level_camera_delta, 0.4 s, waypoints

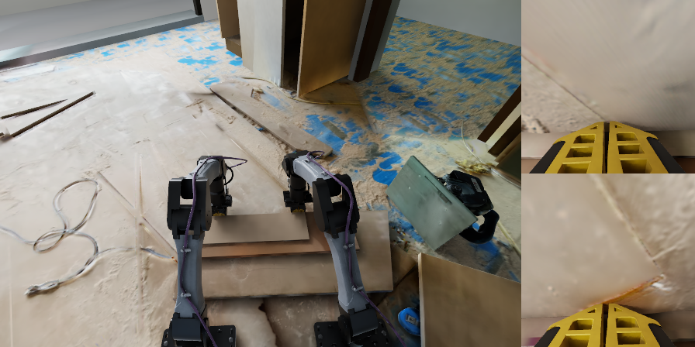R 113 799 516, 3 98 -21, 100 -2 2, 0. L -182 799 504, -1 97 -23, 100 2 4, 0. Camera 812, -3 74 67, 100 3 0

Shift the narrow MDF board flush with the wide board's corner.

R506425499529499504526 L484427501531500498526
